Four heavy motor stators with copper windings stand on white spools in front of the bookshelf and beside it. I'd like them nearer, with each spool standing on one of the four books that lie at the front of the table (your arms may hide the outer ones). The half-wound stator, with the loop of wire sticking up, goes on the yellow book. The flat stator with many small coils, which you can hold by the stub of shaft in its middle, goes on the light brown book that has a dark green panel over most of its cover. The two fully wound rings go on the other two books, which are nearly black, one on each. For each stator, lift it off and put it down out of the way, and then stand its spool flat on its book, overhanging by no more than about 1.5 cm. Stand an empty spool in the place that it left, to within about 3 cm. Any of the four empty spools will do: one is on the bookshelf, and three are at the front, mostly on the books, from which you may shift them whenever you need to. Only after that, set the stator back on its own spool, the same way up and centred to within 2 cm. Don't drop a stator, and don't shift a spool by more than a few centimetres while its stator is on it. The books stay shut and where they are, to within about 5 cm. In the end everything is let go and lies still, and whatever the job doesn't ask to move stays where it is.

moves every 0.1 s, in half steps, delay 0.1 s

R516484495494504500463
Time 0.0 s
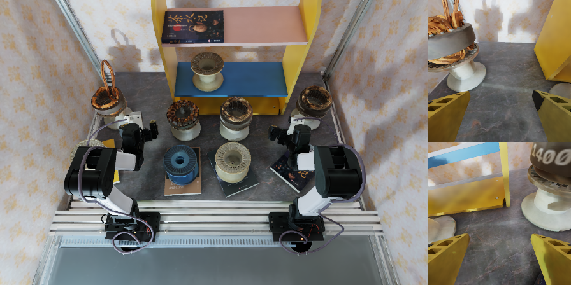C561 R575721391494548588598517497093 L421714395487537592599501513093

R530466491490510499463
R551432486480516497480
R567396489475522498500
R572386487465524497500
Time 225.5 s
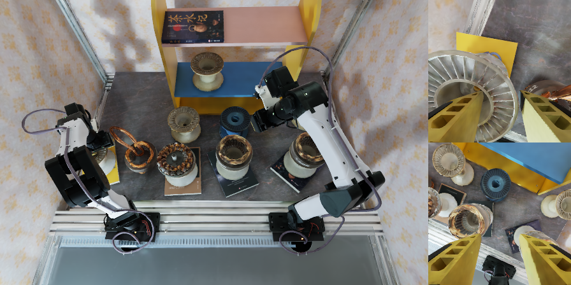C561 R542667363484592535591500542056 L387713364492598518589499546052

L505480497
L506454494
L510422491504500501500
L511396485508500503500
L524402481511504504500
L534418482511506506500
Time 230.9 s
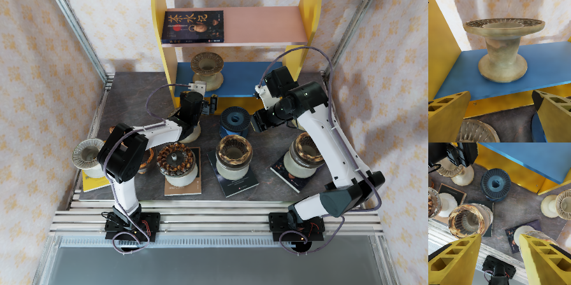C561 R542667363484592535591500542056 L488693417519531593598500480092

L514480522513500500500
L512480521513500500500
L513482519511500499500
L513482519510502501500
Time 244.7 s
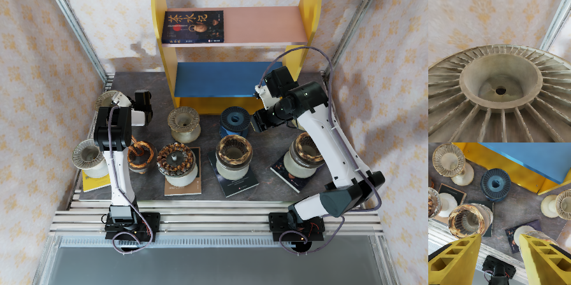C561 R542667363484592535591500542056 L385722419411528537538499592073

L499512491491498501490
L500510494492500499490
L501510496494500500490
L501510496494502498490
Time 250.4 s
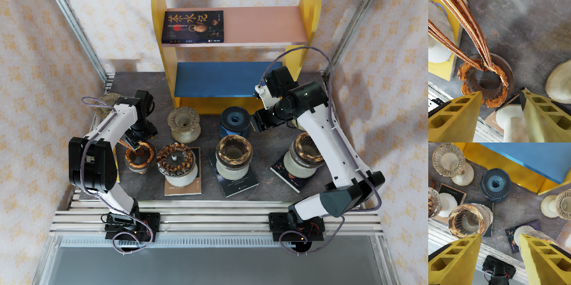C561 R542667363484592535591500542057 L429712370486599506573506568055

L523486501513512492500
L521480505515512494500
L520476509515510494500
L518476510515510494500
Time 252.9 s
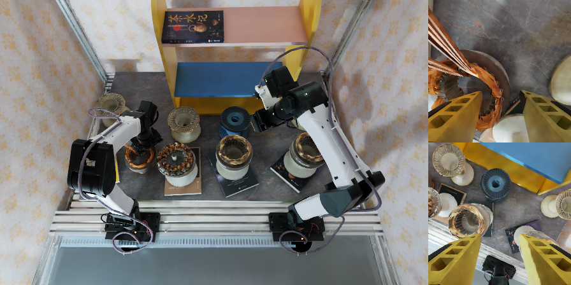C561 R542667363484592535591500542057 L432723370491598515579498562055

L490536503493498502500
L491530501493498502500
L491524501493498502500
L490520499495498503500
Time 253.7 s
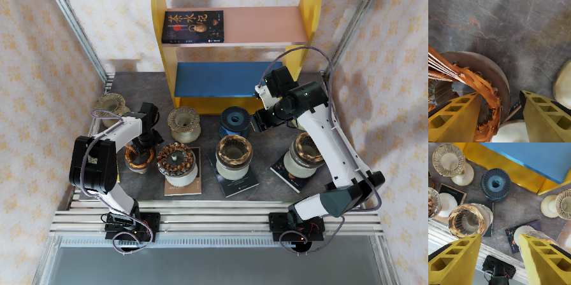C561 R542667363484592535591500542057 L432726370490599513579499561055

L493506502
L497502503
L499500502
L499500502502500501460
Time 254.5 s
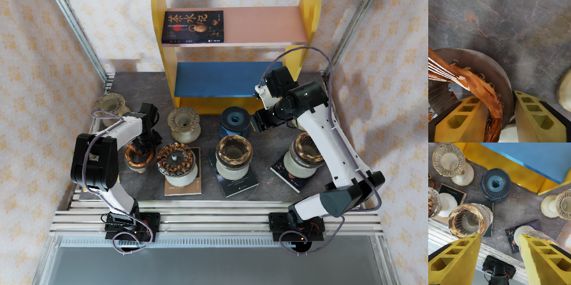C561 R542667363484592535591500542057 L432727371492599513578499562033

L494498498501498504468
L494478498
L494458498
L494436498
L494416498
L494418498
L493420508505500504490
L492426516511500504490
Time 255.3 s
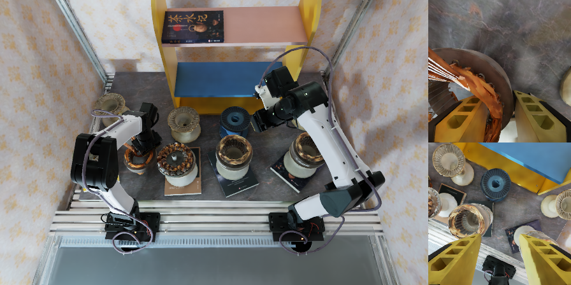C561 R542667363484592535591500542057 L432726368492599507578502562033

L494430517511500504490
L492432516511500504490
L492432516513500506490
L492436516513500505490
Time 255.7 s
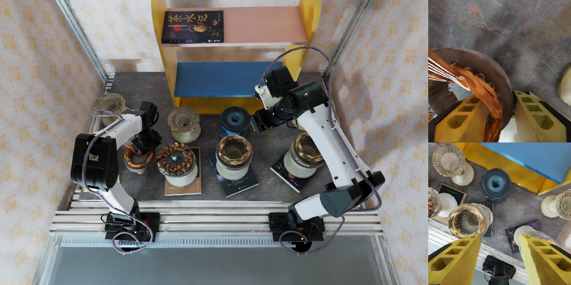C561 R542667363484592535591500542057 L432724369493599507578501562033

L492446512511500506490
L490458505509500505490
L489476501504500506490
L492494499
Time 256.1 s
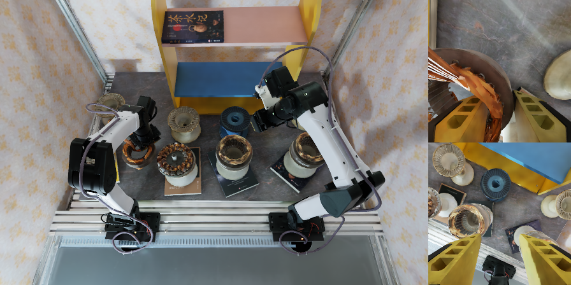C561 R542667363484592535591500542057 L432717370492599513578498562033

L494504500
L498504506
L499504510
L499504508
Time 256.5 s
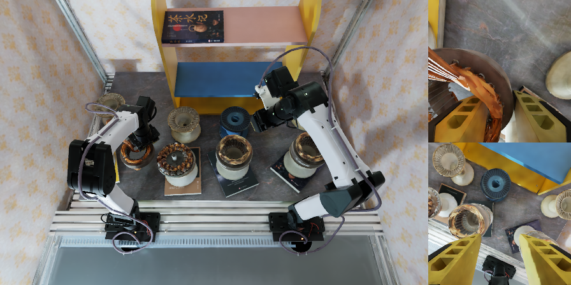C561 R542667363484592535591500542057 L431717370491599511578500562033

L501504509
L501504509
L501504509
L502504507
L501504504
L499504502
hold
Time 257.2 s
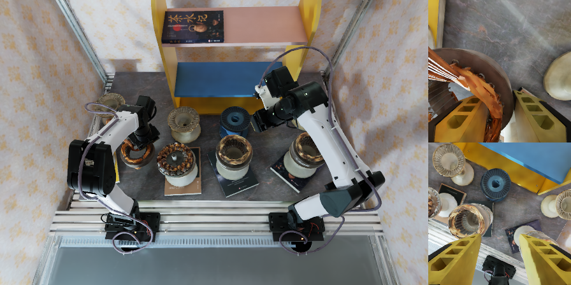C561 R542667363484592535591500542057 L431717371491599513578499562033

L500504500
L501504498
L501504498
L501504498
L501504498
L501504498
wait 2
L502486494
L503466492
L505436487498504499490
L506406483500506500490
L497388478500516500490
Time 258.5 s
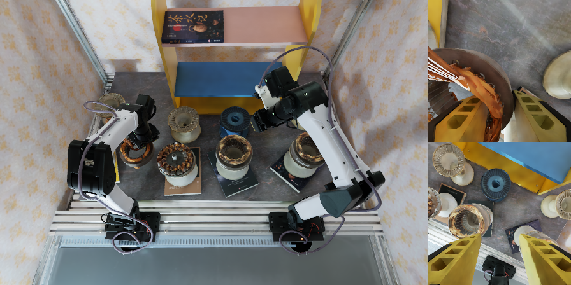C561 R542667363484592535591500542057 L431713371491599512579500562033

L488384473500528500490
L467390461498534499490
L448402455496536499490
L432422452494538498490
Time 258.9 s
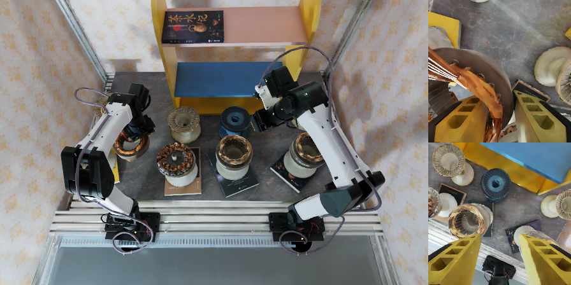C561 R542667363484592535591500542057 L427699371491599514585500552033

L429436453495540496490
L445446462498540493490
L448452472503542492490
L447454482507544492490
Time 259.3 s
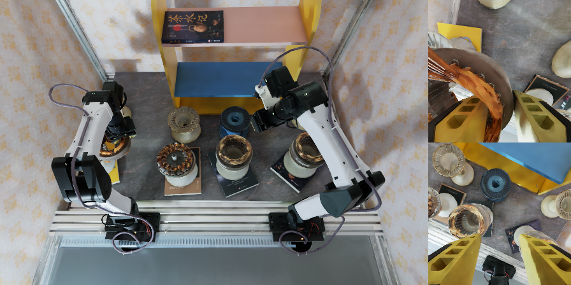C561 R542667363484592535591500542057 L413695364492599508592504540033

L443456487511544491490
L434458490513542492490
L431462491513540494490
L448466499515536494490
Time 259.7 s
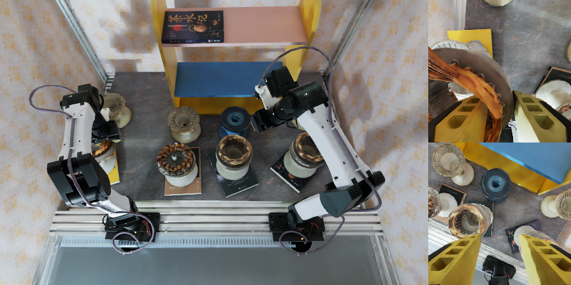C561 R542667363484592535591500542057 L400694360496600506597502525033

L455474508515530494490
L465482516517526493490
L473484523518520491490
L480496529517514493490
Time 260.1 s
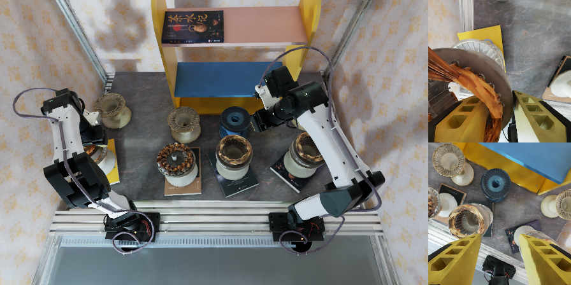C561 R542667363484592535591500542057 L391693356498600505599501515033

L486502535517512493490
L493502538519508494490
L497506539521506494490
L499510540521502494490
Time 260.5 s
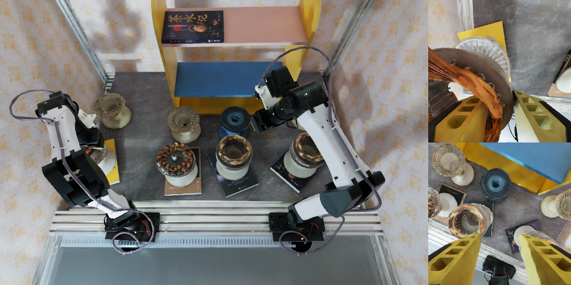C561 R542667363484592535591500542057 L389695355499600504599500510033

L501516540521502494490
L502520539521500494490
L504522537519500494490
L504516537519498494490
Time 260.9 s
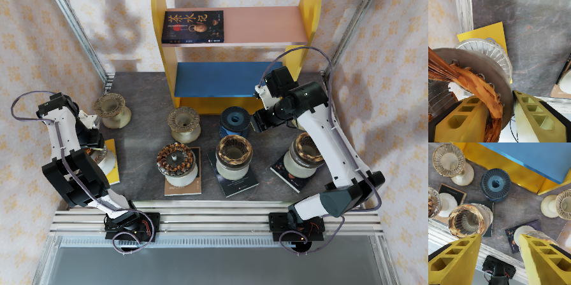C561 R542667363484592535591500542057 L389697355499600504600500509033

L502508539521498494490
L502504539521498494490
L502504539521498494490
L504504537521498494490
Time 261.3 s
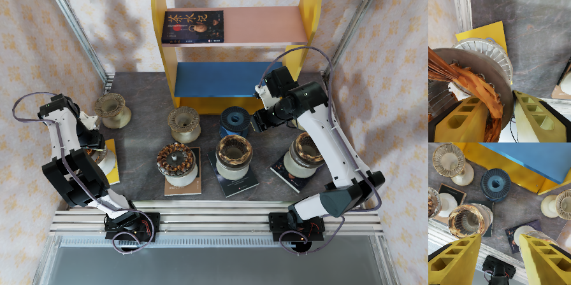C561 R542667363484592535591500542057 L389698355499600505600500509033

L505504535519498494490
L505502534518498496490
L503496528516498497490
L500496523513498498490
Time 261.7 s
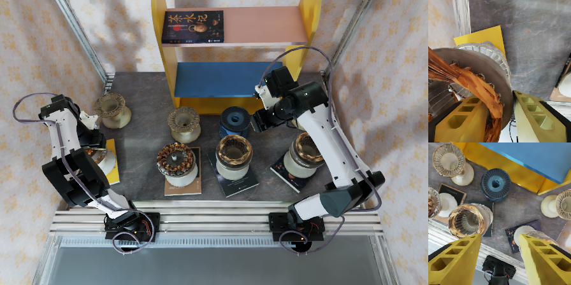C561 R542667363484592535591500542057 L389699358502600509600498509033

L499494515509498499490
L499496508
L499496502
hold
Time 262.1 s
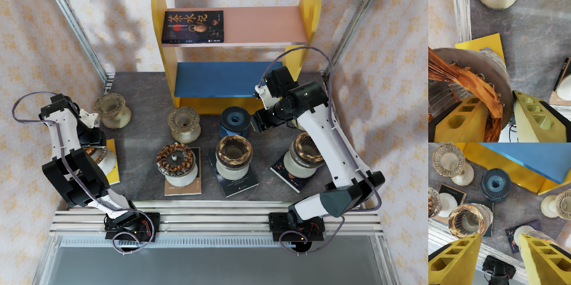C561 R542667363484592535591500542057 L389699360502599512600497509033

hold
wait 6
L504510501
L506524502
L506522502
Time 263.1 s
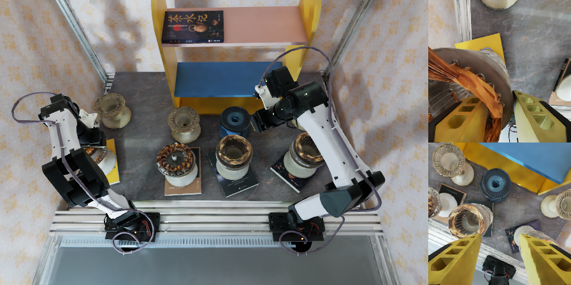C561 R542667363484592535591500542057 L389700360502599513599497510032

L506516502
L507514498498502499523
L507512498498502499523
L508514496496502499520
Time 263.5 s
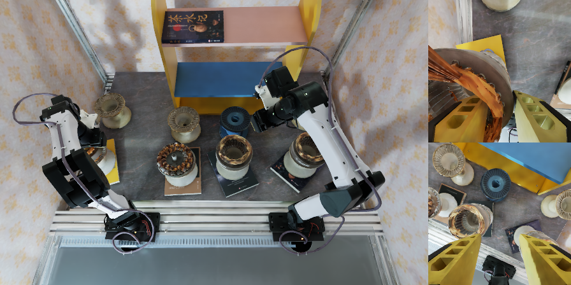C561 R542667363484592535591500542057 L387698362497598519599501511053

L520530486486502491500
L522544480480502485500
L520544479480502485500
L518514477482502485500
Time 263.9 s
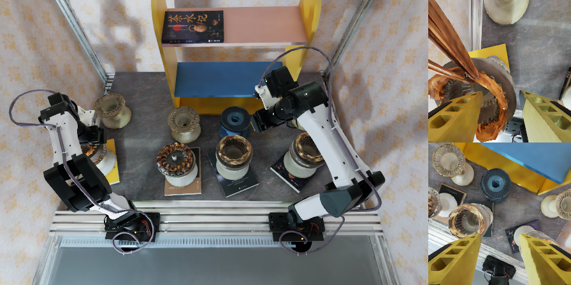C561 R542667363484592535591500542057 L387698363496598520599502511053

L515480475485502489500
L513434473490500492500
L508398477496502494500
L511386474508502496500
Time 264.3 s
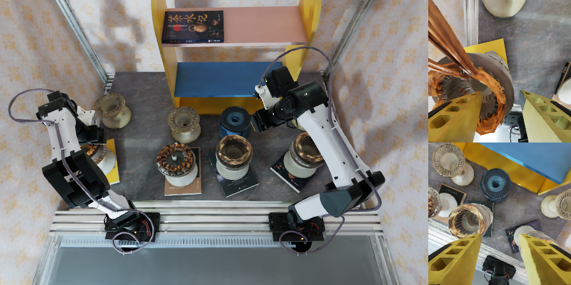C561 R542667363484592535591500542057 L387691362497598517599501511053

L513390467515502494500
L518400466523502493500
L521392475537504496500
L524414485533506496500
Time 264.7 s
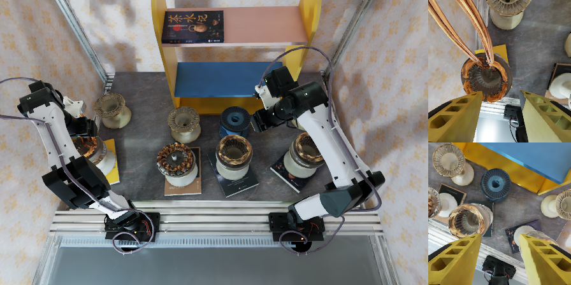C561 R542667363484592535591500542057 L386677359496597526599501513053

L524444491522508497500
L523472495512508496500
L518484498506508494500
L516484497506506496500
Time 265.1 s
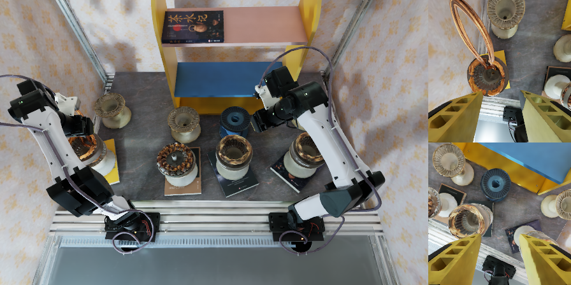C561 R542667363484592535591500542057 L387672358496595532599500512053

L514484496506506496500
L511484498507504498500
L507484498507504498500
L503488497
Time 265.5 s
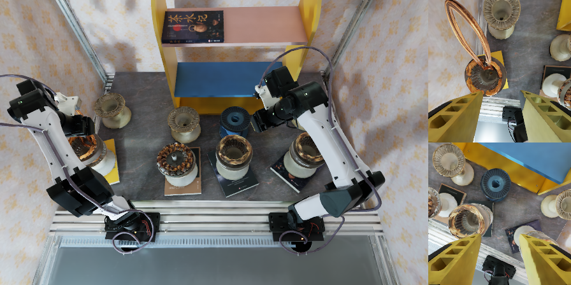C561 R542667363484592535591500542057 L389671358499594534599498510053

L501492498
hold
hold
hold
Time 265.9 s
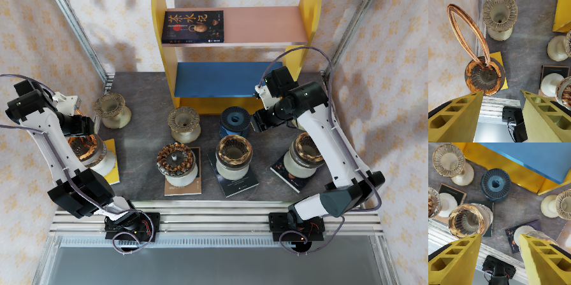C561 R542667363484592535591500542057 L389669358499594535600497509053

hold
hold
hold
hold
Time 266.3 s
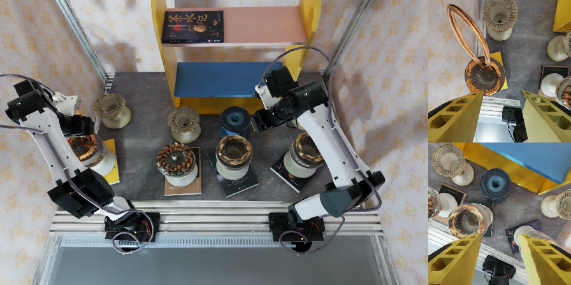C561 R542667363484592535591500542057 L389669358499594535600497509053

hold
hold
hold
hold
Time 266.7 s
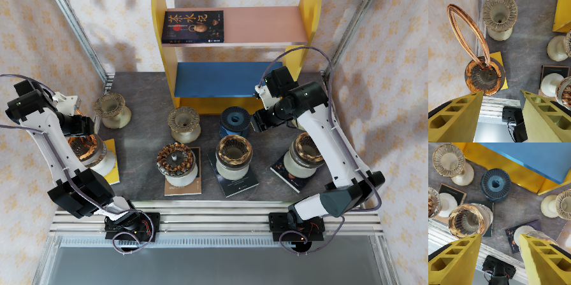C561 R542667363484592535591500542057 L389669358499594535600497509053

hold
hold
hold
hold
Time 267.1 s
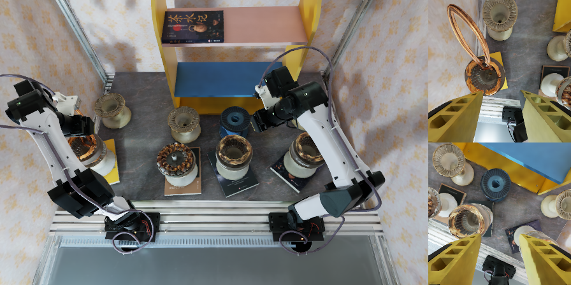C561 R542667363484592535591500542057 L389669358499594535600497509053

done
